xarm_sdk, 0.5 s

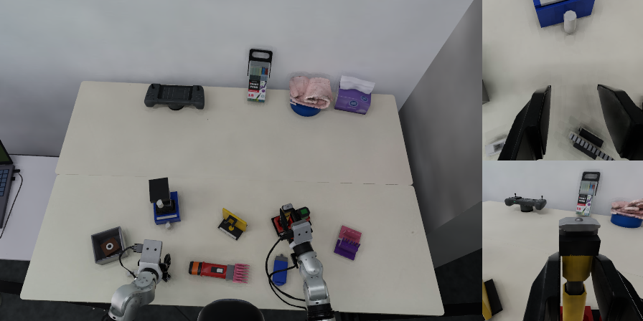R 389 -131 126, 93 37 -2, 37 -93 2, 22. L 263 220 57, 68 -4 -73, -6 -100 0, 39. Camera 26 -6 1099, 47 1 -88, 4 -100 1
right.set_servo_cartesian([389.4, -131.4, 126.5, 139.2, -88.5, 62.4])
right.set_gripper_position(225)
left.set_servo_cartesian([263.2, 219.9, 57.4, -179.8, -42.9, -3.5])
left.set_gripper_position(408)

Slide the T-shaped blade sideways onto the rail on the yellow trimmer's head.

right.set_servo_cartesian([389.8, -133.4, 142.5, 173.2, -89.3, 28.1])
right.set_gripper_position(0)
left.set_servo_cartesian([198.6, 224.6, 60.4, -181.3, -44.1, -27.5])
left.set_gripper_position(625)
